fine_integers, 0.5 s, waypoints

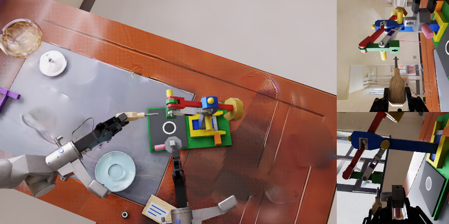R 341 13 107, 88 47 3, 8 -8 -99, 22. L 371 173 159, 82 -57 1, 0 -2 -100, 30. Camera 149 -37 1093, 29 11 -95, 35 -94 0
34097,1261,10741,-14249,7580,-9389,2155,37059,17297,15897,-8653,16267,-16620,2972

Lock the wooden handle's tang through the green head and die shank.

40952,4617,9923,-13795,8921,-8891,716,37114,17335,15836,-8635,16218,-16604,1552
